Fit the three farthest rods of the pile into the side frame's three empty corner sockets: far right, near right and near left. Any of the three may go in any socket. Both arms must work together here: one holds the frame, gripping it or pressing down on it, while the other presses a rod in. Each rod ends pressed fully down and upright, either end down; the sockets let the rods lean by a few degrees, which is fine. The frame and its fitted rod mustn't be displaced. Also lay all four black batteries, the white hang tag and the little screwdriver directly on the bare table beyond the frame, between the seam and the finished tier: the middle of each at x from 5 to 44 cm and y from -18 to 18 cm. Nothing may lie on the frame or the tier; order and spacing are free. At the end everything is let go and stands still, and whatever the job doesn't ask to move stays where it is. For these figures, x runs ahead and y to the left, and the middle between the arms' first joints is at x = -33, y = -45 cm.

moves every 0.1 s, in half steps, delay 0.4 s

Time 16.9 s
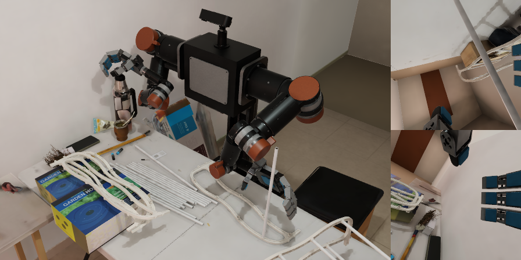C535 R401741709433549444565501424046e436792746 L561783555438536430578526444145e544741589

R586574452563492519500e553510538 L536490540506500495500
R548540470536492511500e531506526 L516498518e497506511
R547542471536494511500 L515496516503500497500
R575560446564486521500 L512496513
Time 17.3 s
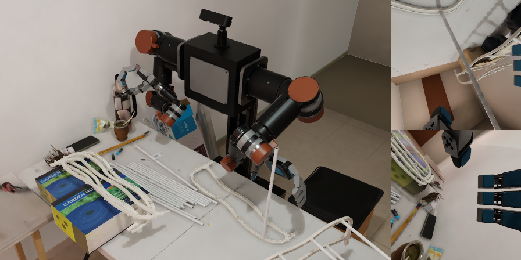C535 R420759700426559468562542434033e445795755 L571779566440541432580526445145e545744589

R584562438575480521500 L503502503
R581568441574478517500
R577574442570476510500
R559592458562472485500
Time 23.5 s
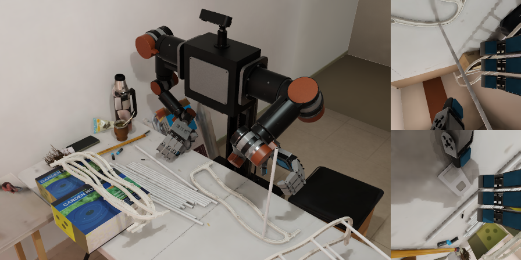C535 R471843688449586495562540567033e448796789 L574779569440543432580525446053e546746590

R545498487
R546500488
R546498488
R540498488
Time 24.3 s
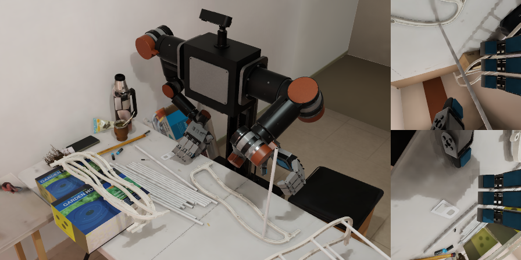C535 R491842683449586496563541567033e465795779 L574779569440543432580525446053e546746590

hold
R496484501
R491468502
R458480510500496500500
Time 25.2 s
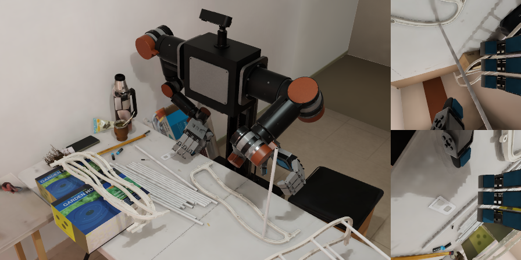C535 R484837684450586494562540568034e457795784 L574779569440543432580525446053e546746590

R428508516500496500500
R448516511500496503500
R473518506
R493518501
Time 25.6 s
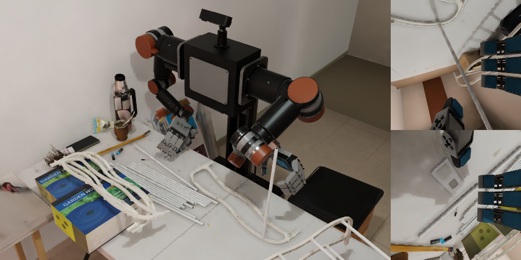C535 R465837689451587492558540571034e439795792 L574779569440543432580525446053e546746590

R500510500
hold
hold
hold
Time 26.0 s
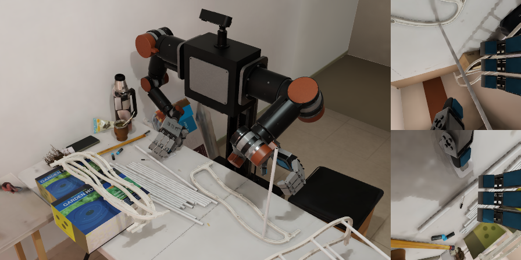C535 R458841690450586491556540572034e432794795 L574779569440543432580525446053e546746590

R499504496
R497508494
R499506499
R500504500
hold
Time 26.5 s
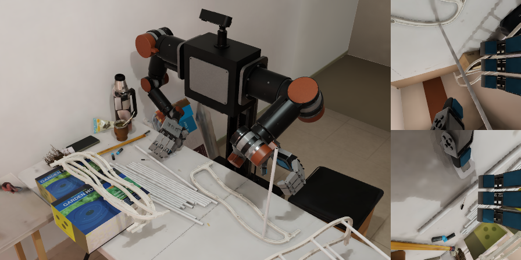C535 R458842690450586491556540572034e432794794 L574779569440543432580525446053e546746590

hold
hold
hold
R514500501
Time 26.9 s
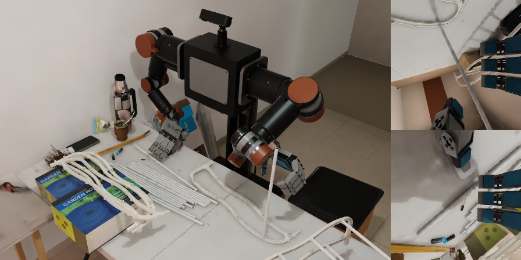C535 R458843690450586491556541572034e433794793 L574779569440543432580525446053e546746590

R528500502
R537500502501502499500
R537500502
R540500499499502499500
R540500497
R539500495500504500500
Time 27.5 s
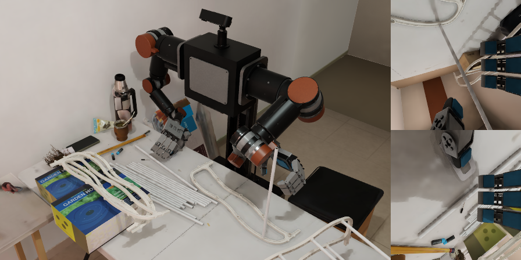C535 R464843690449586492557540572033e437795792 L574779569440543432580525446053e546746590

R536500492
R539500489501502499500
R538500488501504499500
R538500488
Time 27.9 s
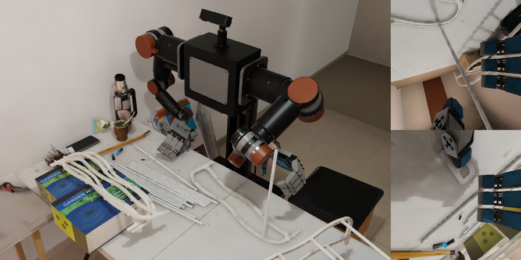C535 R471843689449586492558541570033e444796790 L574779569440543432580525446053e546746590

R538500488500504500500
R538498488
R538498488499502499500
R536500489499504499500
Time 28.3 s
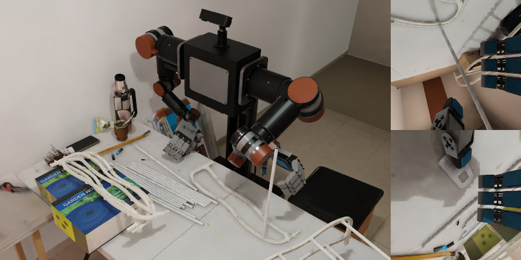C535 R479843687449586494560540569033e452796786 L574779569440543432580525446053e546746590

R536500489
R533498489500502500500
R532498490500504500500
R519500494
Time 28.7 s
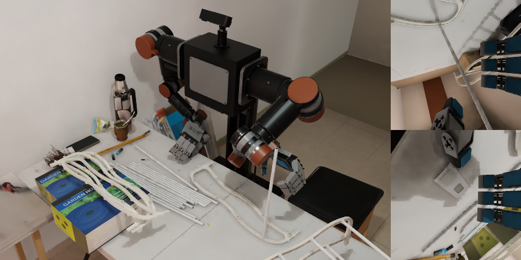C535 R487843684449586495562541567033e461795781 L574779569440543432580525446053e546746590

R504500499
hold
hold
R493486501
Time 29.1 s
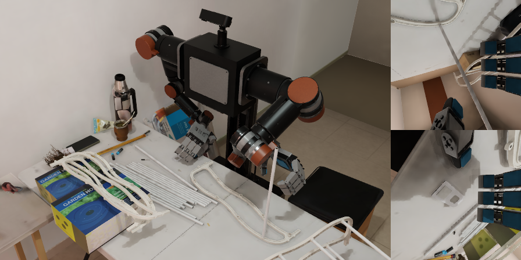C535 R493842682449586496563540566033e467794778 L574779569440543432580525446053e546746590

R487472504
R458484510500496500500
R431496516500494500500
R422500518500494500500
R421500517500494500500
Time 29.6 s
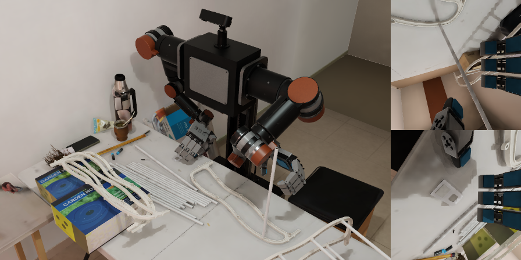C535 R491839683449586496563541566034e464795780 L574779569440543432580525446053e546746590

R430502514501496501500
R443506514501496501500
R470512508
R491518502
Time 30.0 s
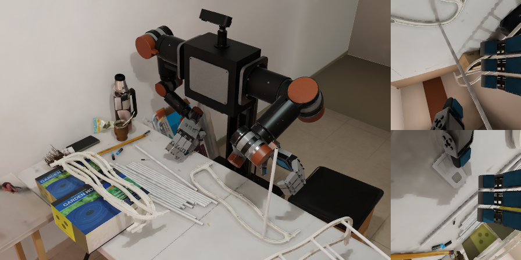C535 R474838686450586493560540569034e449796788 L574779569440543432580525446053e546746590

R499510499
hold
hold
hold
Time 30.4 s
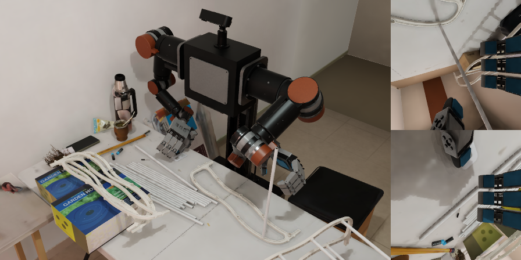C535 R468841688450586493559540570034e442796790 L574779569440543432580525446053e546746590

R500504500
R501508499
R501506499
R500504500
R511502498
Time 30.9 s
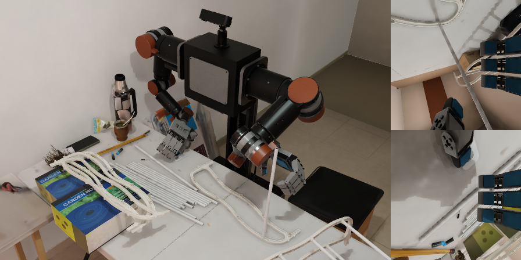C535 R468842688450586493559540570034e442796790 L574779569440543432580525446053e546746590

R521500497
R530500497500502500500
R536500498
R537500496
